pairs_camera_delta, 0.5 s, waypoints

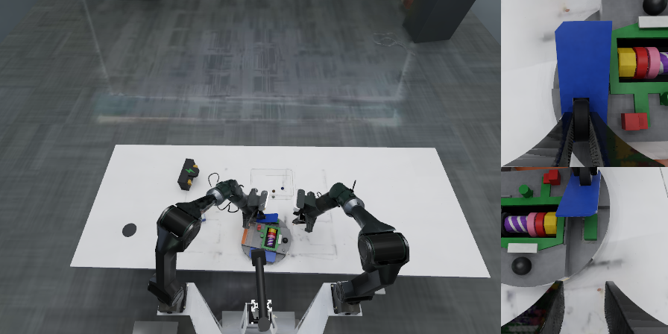R 180 193 1007, -51 47 72, 20 -75 63, 30. L 38 194 1048, 52 55 66, -22 83 -52, 12. Camera 1059, -2 -53 -85

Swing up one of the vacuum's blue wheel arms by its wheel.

R: position x=-29 y=-1 z=+13 rotation rx=+1.0 ry=+0.0 rz=+0.9 grip=-1 | L: position x=-7 y=-4 z=-3 rotation rx=-1.1 ry=+4.0 rz=-2.5 grip=-12
